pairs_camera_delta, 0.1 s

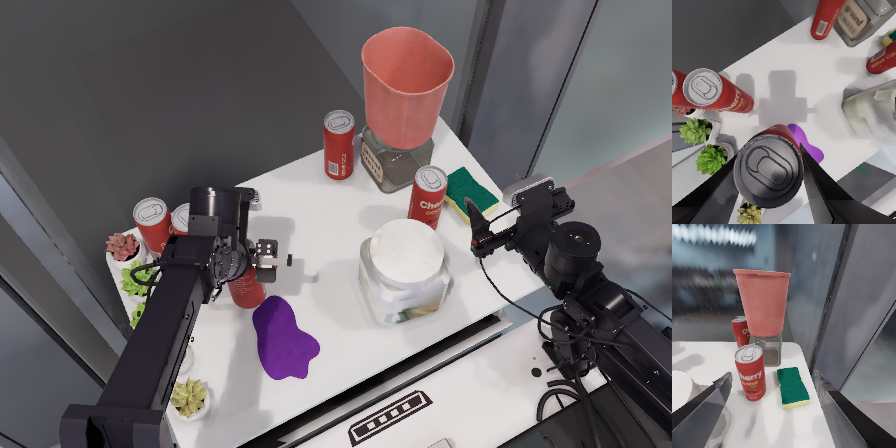R 252 -46 1028, -41 -69 59, 91 -39 17, 87. L -145 54 979, 3 5 100, 100 6 -3, 58. Camera 1035, 0 -53 -85

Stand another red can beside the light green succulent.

L: position x=-33 y=-15 z=+6 rotation rx=+2.6 ry=+0.8 rz=+0.4 grip=-42
